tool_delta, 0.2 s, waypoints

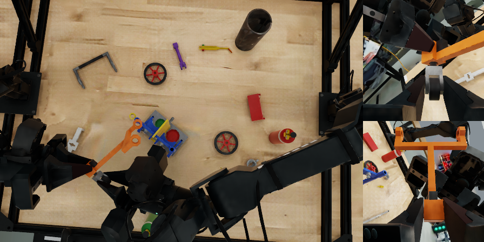R -177 488 -25, 99 13 0, 12 -91 -40, 18. L -144 499 -52, -93 28 24, 37 61 71, 16. Camera 756, 0 99 12, 100 0 0

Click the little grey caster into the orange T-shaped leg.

R500500500500500500482 L501499501504500505484
